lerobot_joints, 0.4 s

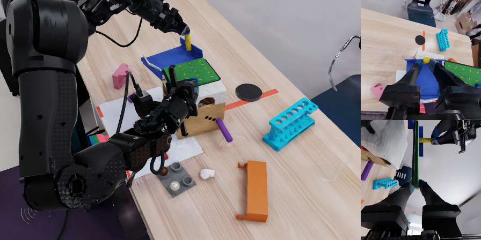R joints -21 53 -21 109 -70 -18 5, 270 -103 241, 76 64 -12, -6 26 96, 7. L joints -9 -6 20 121 -6 31 77, 331 69 255, 74 -16 -66, 3 -96 26, 14. Camera -18 -644 771, 29 62 -73, 91 -43 0
{"right_j1.pos": -20.6, "right_j2.pos": 53.4, "right_j3.pos": -20.7, "right_j4.pos": 109.2, "right_j5.pos": -69.6, "right_j6.pos": -17.8, "right_j7.pos": 4.7, "right_grip.pos": 7, "left_j1.pos": -8.5, "left_j2.pos": -5.5, "left_j3.pos": 20.2, "left_j4.pos": 121.1, "left_j5.pos": -5.5, "left_j6.pos": 30.8, "left_j7.pos": 76.6, "left_grip.pos": 15}

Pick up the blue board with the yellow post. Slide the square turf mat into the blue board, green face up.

{"right_j1.pos": -18.8, "right_j2.pos": 54.9, "right_j3.pos": -21.1, "right_j4.pos": 107.9, "right_j5.pos": -66.8, "right_j6.pos": -17.6, "right_j7.pos": 9.5, "right_grip.pos": 0, "left_j1.pos": -8.5, "left_j2.pos": -5.5, "left_j3.pos": 20.2, "left_j4.pos": 121.1, "left_j5.pos": -5.6, "left_j6.pos": 30.6, "left_j7.pos": 76.8, "left_grip.pos": 0}
